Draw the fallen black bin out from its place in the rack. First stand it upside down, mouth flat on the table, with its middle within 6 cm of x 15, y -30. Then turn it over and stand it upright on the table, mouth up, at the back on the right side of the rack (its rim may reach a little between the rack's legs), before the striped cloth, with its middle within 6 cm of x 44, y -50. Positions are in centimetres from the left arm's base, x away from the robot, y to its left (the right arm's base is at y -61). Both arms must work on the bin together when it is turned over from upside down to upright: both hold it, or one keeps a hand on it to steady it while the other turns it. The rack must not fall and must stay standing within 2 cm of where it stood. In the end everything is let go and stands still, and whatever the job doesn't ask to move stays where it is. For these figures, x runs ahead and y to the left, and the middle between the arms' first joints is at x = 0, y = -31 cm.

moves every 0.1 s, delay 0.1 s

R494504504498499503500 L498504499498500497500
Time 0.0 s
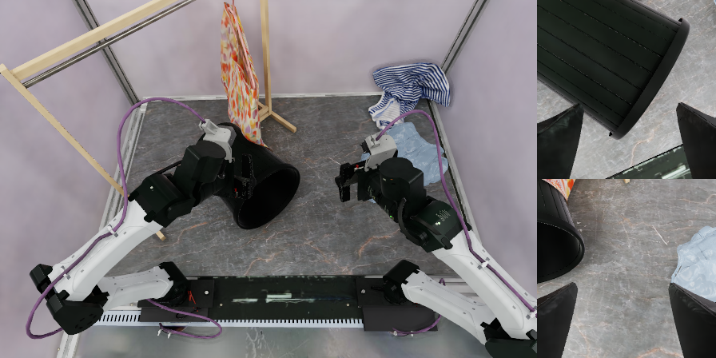C560 R542673356467541585594504534085 L471673355537559572593481468085

R488507509495498506500 L496508499497500493500
R478513517490495511500 L492514497494499487500
R470516524487494517500 L491514496494499482500
R465515528486494522500 L494510496494499477500
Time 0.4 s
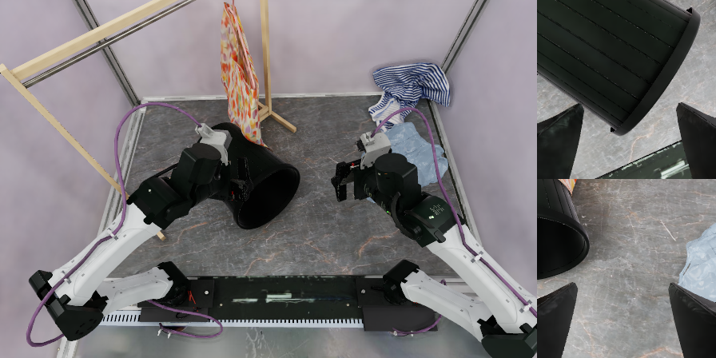C560 R539678359464548580593511536085 L467679354539561569592474472085

R461510527487492525500 L499507495494501475500
R460505526488492527500 L503505495494502474500
R461501527488492528500 L504504495494503474500
R461499527488492528500 L505503495494503475500
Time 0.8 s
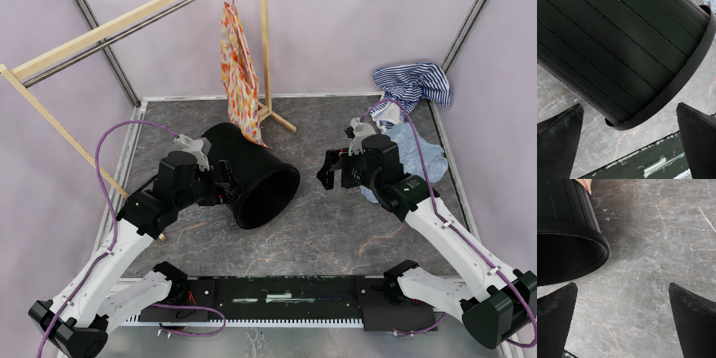C560 R530687368451554568587534535085 L463685352548558566585452479085

R462498527488491528500 L504501495495503475500
R463493527489491528500 L504501494495504475500
R465489528490491529500 L503503494494504476500
R467486529491491529500 L501505494494504476500
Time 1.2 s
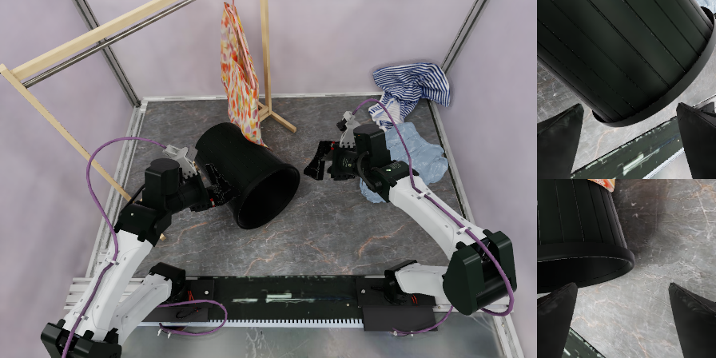C560 R521695374436555554576558530085 L461689351558552563574434487085

R469486528491490528500 L501505494494504476500
R471487526491490528500 L500508493494504476500
R474488524491489527500 L500508493495505476500
R477489522491489527500 L500507493496505477500
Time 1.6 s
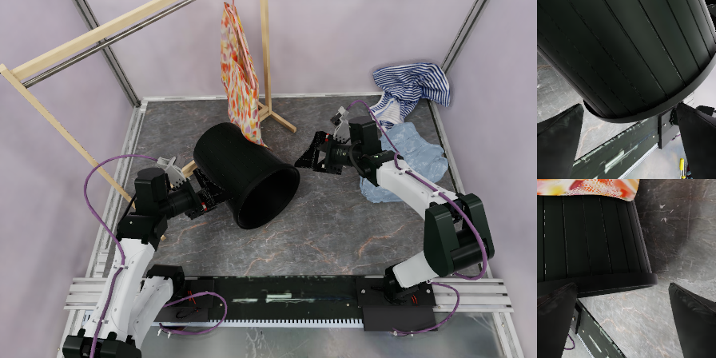C560 R515701381422548541559577523085 L458695349566545561558419497085

R480490521491489526500 L499507494496506477500
R482490519491488526500 L500506494497506477500
R484490517490488526500 L499507496496506477500
R486491514490487525500 L501506497495506478500
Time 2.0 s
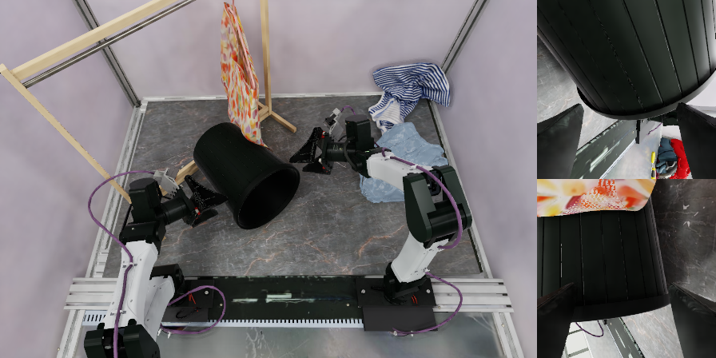C560 R511706385412537529543589514085 L456701348572537558543410503085

R487492512490486525500 L501504499495507478500
R488492508490486523500 L502501501496507480500
R489491506491486520500 L502499503496507482500
R492489503493488517500 L503496503498506486500
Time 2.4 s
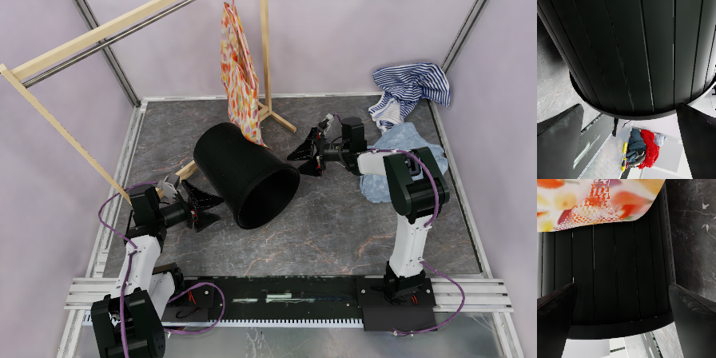C560 R506712388403521514521598500085 L456707349580527553523404515085

R494487503496489514500 L503494503500506488500
R496487501497490511500 L503494502501505491500
R496490501498491509500 L502494502500505492500
R496491501498492507500 L502495501500504493500
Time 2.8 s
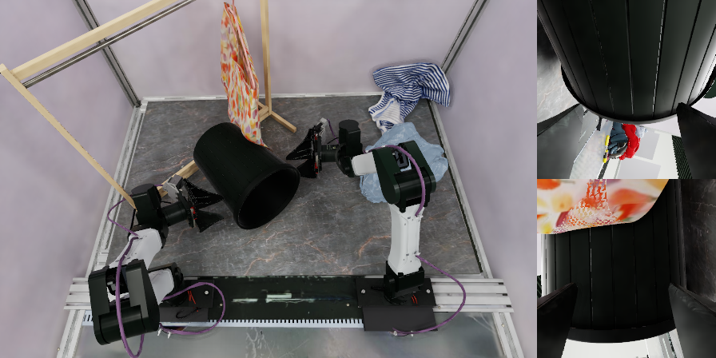C560 R505712388401512505511599493085 L456707351584522550514403519085

R496494500498492506500 L502497500499505493500
R496496499497493506500 L503497500499504494500
R497496500498494505500 L503497499500504495500
R499494500500495504500 L503496497501504496500
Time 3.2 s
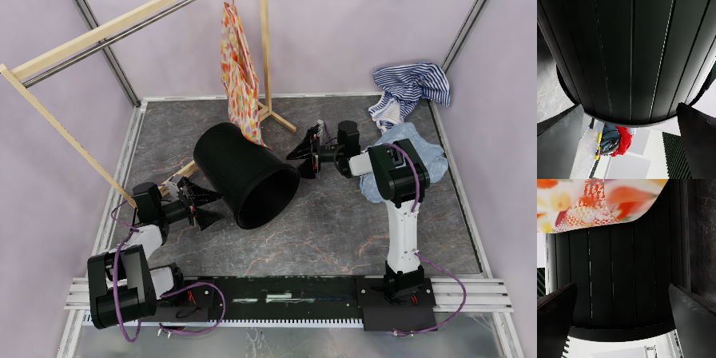C560 R504713388400508501508599489085 L456708352585520549510403522085

R499492502501497503500 L502496496501504497500
R499490503503497502500 L502497495501504497500
R499491503503498502500 L502497495501503498500
R499492503503498501500 L502498495501503498500
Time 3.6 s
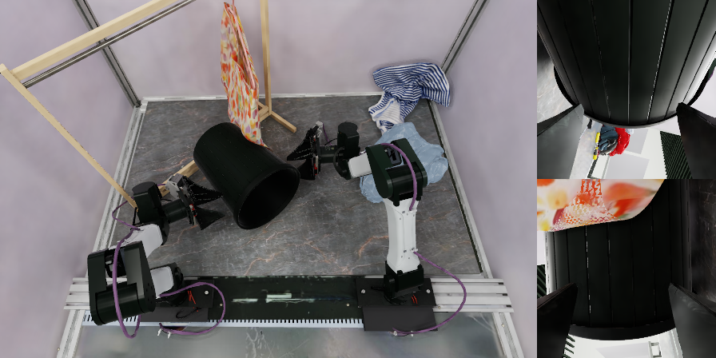C560 R504713388400506499506599488085 L457707352586519548509403522085

R499493503 L502498495501503498500
R499493503 L502498495501503498500
R499493503 L502498495501503498500
R499493503 L502498495501503498500
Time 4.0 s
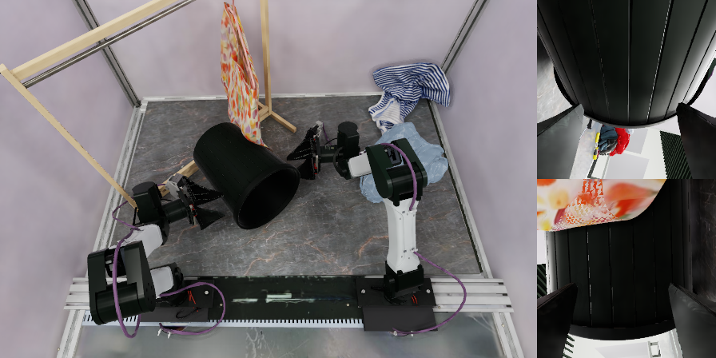C560 R504713388400506499506599488085 L457707352586519548509403521085

R499493503 L502498495501503498500
R499494502 L502498495501503498500
R500497501 L502498495500503498500
L502498495500503498500
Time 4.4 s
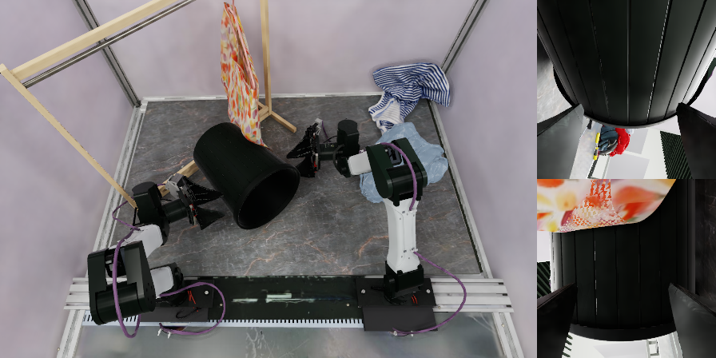C560 R504712388400506498506599490085 L457707352586518548509403521085

L502498495500503498500
L502498495500503498500
L502498495500503498500
L502498495500503498500
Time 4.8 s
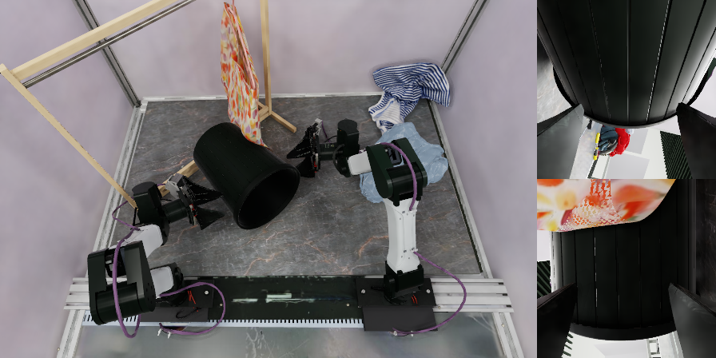C560 R504712388400506498506599489085 L457707352586518548509403521085

L502499495500503498500
L501499497
L501500498
hold
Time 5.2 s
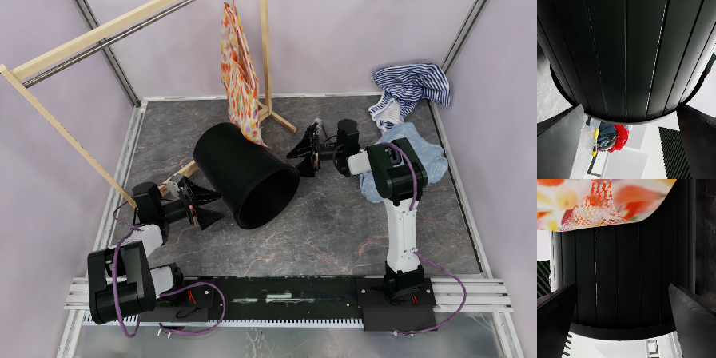C560 R504712388400506498506599490085 L457707351587517547508403521085

hold
hold
R497499497 L505501503
R495499495 L510502507
R492500493 L512503510
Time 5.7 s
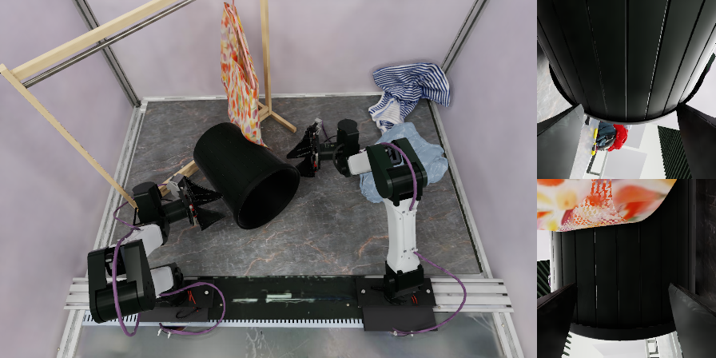C560 R504712388400506498506599490085 L458707351588516546507403521085

R489499490 L511502513
R487499484499498501500 L506501517503495503500
R485499479498496501500 L504500519504494504500
R488497475498494501500 L502499517504493504500
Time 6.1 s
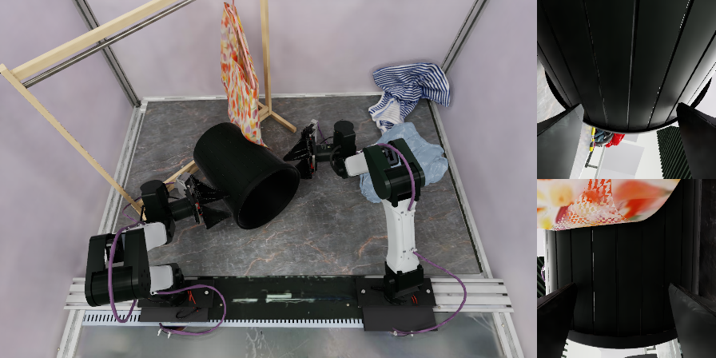C560 R501712386400505495506599491085 L461707353589516543507403522085

R489496470498491501500 L500499516504493505500
R493496459497491502500 L503497508503495506500
R497495450497491503500 L506495501503497507500
R503495440497492503500 L511496493503500507500
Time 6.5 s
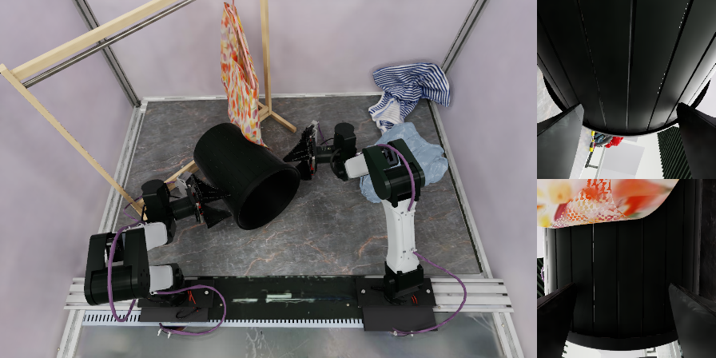C560 R502712385400505497505599491085 L462707352589516542507403523085

R506494437498492502500 L513497488504502506500
R505495440499493502500 L513500487505502505500
R504495446500493501500 L512501489506501504500
R504496470500498501500 L507501489505502502500
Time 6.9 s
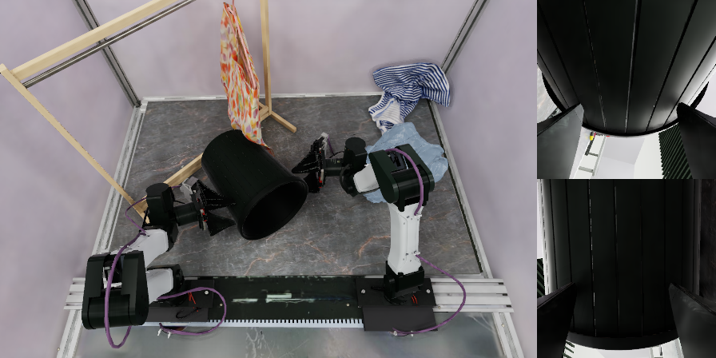C560 R508713374400504501503599488085 L466707344592518536510403524085

R505498491500503500500 L503500489503503501500
R504498502 L494499495
R505499508 L488499498502499501500
R497500516 L483501508502496501500
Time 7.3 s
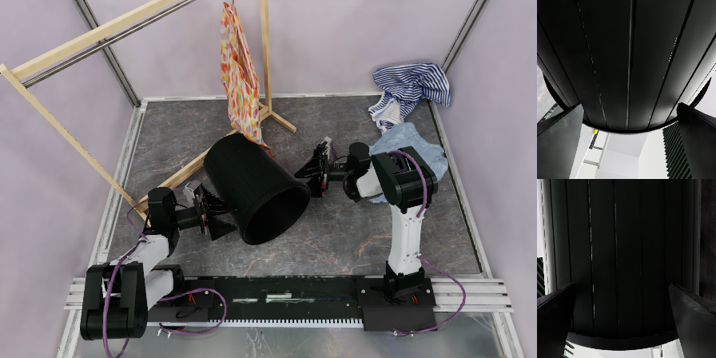C560 R509713372400504502503599488085 L467707341592518534510403523085

R490501521500500501500 L482501516503494501500
R489504520 L486499518504495502500
R489509516496501500500 L488498519504496502500
R489508511495501500500 L489496518506496502500
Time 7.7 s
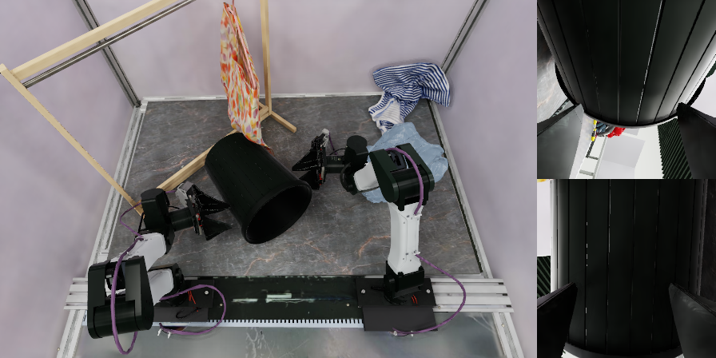C560 R507711378400502502502600493085 L462709344590518539509404525085

R488506511495501500500 L489495518507496502500
R489506510495501500500 L490495517507497502500
R491506510495502499500 L491494516507498502500
R493506508494503499500 L492493515508498502500
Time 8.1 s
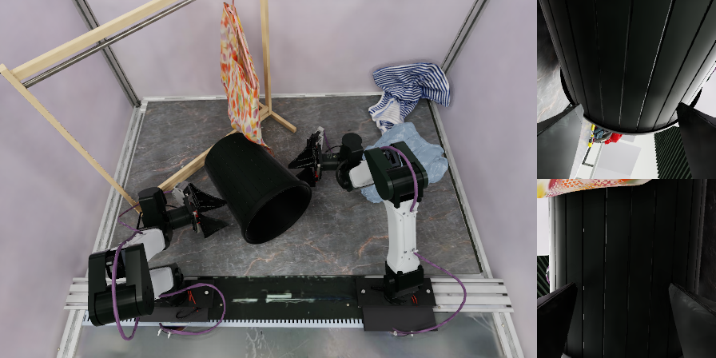C560 R505712380400502500502600493085 L459710347588519543508404527085

R493506509494503499500 L492493514508498502500
R492507509495503499500 L492494514508498502500
R492508509495503499500 L493494513507498502500
R494507507495503499500 L494494512507498502500
